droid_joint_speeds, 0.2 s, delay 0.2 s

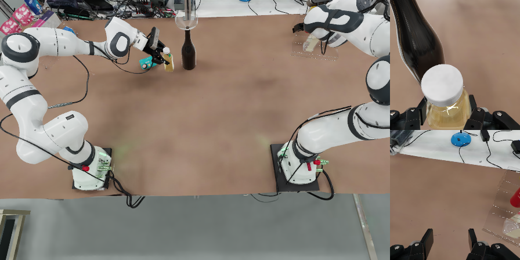R joints 20 -15 -24 -145 23 163 -39, 564 -548 303, 53 16 -83, 26 -96 -2, 56. L joints 37 65 -67 -115 24 155 68, 549 131 125, -6 -72 -69, -100 9 -1, 58. Camera -304 -4 1158, 37 -1 -93, -3 -100 -1

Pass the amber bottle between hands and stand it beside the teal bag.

[-0.06, 0.13, -0.11, 0.16, 0.06, -0.04, -0.04, 0.38, -0.01, -0.03, 0.03, 0.05, -0.01, 0.01, -0.04, 0.80]
